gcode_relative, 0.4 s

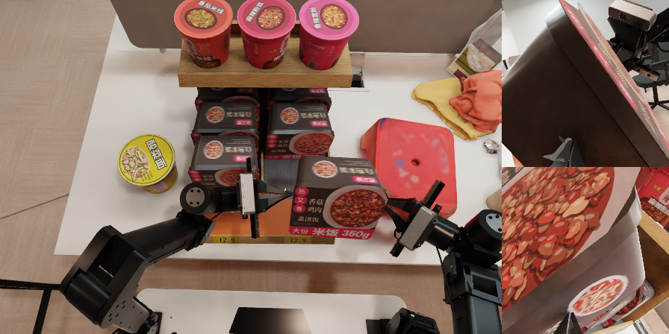R 260 -209 247, 55 83 -11, 72 -40 56, 0. L 272 -24 232, 5 -98 20, -97 -10 -23, 0. Camera 60 46 873, 39 1 -92, 3 -100 0

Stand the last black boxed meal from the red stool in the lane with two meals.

T1 G91 G1 X-2.0 Y12.2 Z-14.7 A-3.0 B-6.0 C-0.2 S0.0
T2 G91 G1 X-3.9 Y13.2 Z-13.4 A2.3 B-6.1 C3.0 S0.0
